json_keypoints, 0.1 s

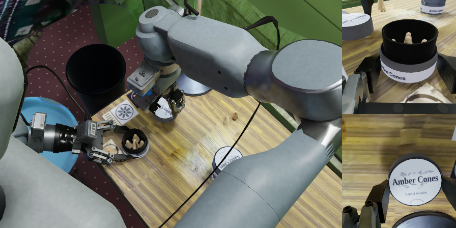R 417 42 28, 0 -1 -100, 10 99 -1, 60. L 301 52 14, 55 -79 -27, -82 -57 0, 62. Camera 22 -237 960, 37 25 -89, 55 -83 0
{"right": {"points": [416.5, 43.1, 147.8, 412.9, 2.3, 28.0, 421.1, 82.2, 27.5]}, "left": {"points": [234.8, 146.8, 46.7, 267.8, 28.8, 14.0, 334.8, 75.8, 14.2]}}

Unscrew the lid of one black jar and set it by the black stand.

{"right": {"points": [416.4, 44.2, 140.8, 410.7, 7.9, 20.8, 421.4, 80.9, 20.8]}, "left": {"points": [234.7, 146.8, 46.6, 270.3, 30.7, 14.0, 331.7, 73.7, 14.1]}}
